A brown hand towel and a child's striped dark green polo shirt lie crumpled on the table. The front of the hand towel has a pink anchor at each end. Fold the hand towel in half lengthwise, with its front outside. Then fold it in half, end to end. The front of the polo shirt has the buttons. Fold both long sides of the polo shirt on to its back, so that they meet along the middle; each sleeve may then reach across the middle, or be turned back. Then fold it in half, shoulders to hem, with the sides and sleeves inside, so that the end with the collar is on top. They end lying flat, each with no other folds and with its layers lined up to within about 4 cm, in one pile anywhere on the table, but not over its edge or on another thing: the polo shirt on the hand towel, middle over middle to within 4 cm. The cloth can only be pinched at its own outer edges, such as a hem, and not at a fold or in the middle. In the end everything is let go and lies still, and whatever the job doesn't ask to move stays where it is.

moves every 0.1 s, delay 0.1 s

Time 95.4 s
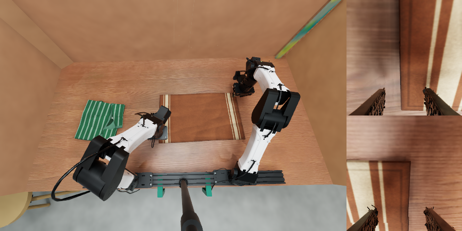C570 R597690348499600497600501504038 L480690288499600497600501503038

R497459516504533498500 L505459532503521498500
R495468525507550496500 L508469558504539498500
R491483522505563497500 L507485573503555500500
R488493519503569498500 L501498575500564503500
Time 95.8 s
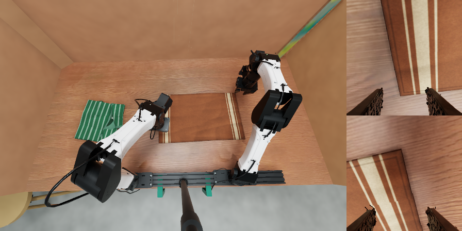C570 R597681350499600497596500472040 L484675301502600502599498483041

R485498519502572498500 L500502576500569504500
R485497519502574498500 L500501578501572504500
R486496520503575498500 L501503579501572504500
R486495520504575498500 L501506579502572504500
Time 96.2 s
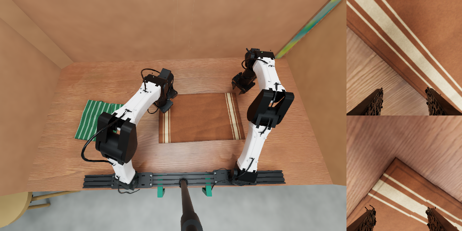C570 R594682354499600495556497417040 L487671327502600503569501428041

R489494516504554498500 L499526576501563504500
R492492511503533499500 L498543571501554504500
R494492508503517499500 L495542543499536504500
R496492508503508499500 L492532518497522504500
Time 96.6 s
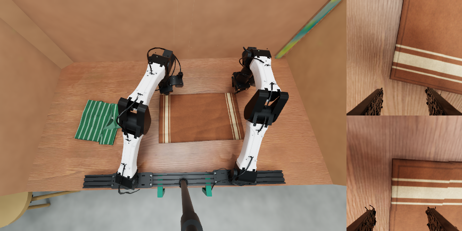C570 R592683356499600496508496400040 L490675353502600506517506402041

R496492508503504499500 L491515503497511503500
R496492508504502499500 L492508505499506501500
R496494506 L491512502498503502500
R497495503 L491514501497501502500
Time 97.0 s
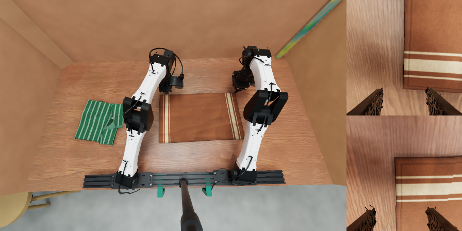C570 R591682357499600497502497400040 L490678355502600506503506400041

R499495502 L491515500497500502500
R501495502 L493512499
R501496502 L496506499
R501496502 L499503497
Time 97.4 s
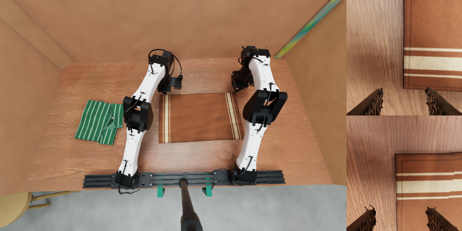C570 R590682357499600497502497400040 L488680356500600504502504400041

R501496501 L500503497
R501496501 L500503498
R501496501 L500503497
R501496501 L500503498
R501496501 L500502498
R501496501
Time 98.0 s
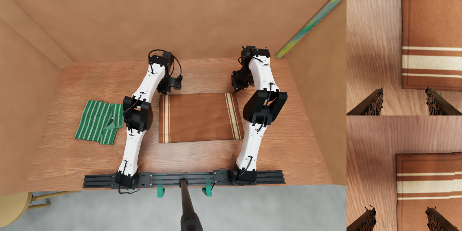C570 R590682357499600497502497400040 L488681355500600503502503400041

R501496501
R501496501
R501496500
R500497501
R500497500
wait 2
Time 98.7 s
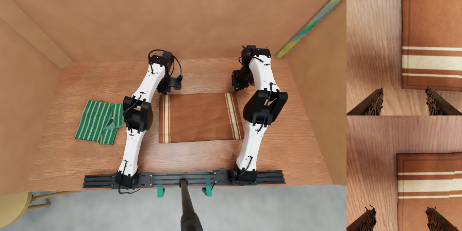C570 R590681357500600498502498400040 L488681355500600503502503400041

hold
R500502499
R500502499
R499516499 L501515501499500500500
R498530500 L501529501497500500500
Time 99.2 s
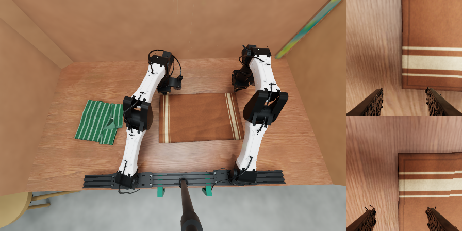C570 R590681358500600499502499400040 L488681355500600503502503400041

R497537496497500501500 L501536501497500501500
R496537493495501501500 L501535501
R497531493496501501500 L501524502
R497531492496501501500 L501515503
